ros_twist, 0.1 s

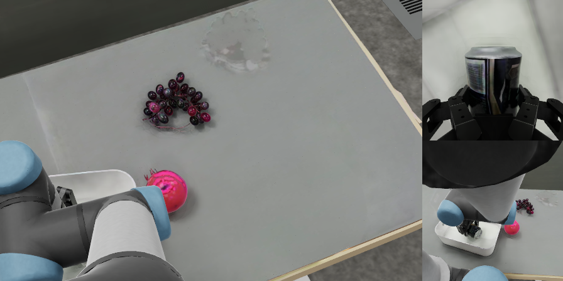R 327 13 34, 0 0 -100, 59 -81 0, 62. Camera -100 13 960, 40 -31 -86, -61 -79 0

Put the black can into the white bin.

twist: {linear: {x: 0.008, y: -0.003, z: 0.029}, angular: {x: -0.03, y: -0.07, z: 0.00}}
gripper: {position: 0.085}
